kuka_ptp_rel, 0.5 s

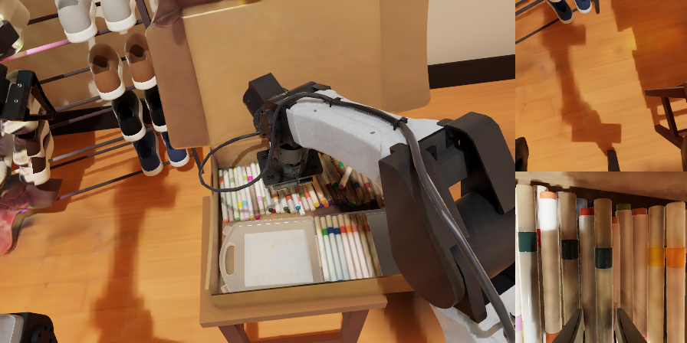R joints 40 124 101 -52 5 16, 379 -10 37, 27 10 -96, 39 -92 1, 21. L joints 14 78 99 -84 5 10, 279 361 279, 47 3 -88, 4 -100 -1, 98. Camera -35 -98 589, 60 21 -77, 20 -97 -11

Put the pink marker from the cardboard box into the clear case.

R: PTP_REL {A1 -10.25, A2 -10.16, A3 -10.83, A4 0.41, A5 1.44, A6 -6.99}
R: GRIP(20.3)
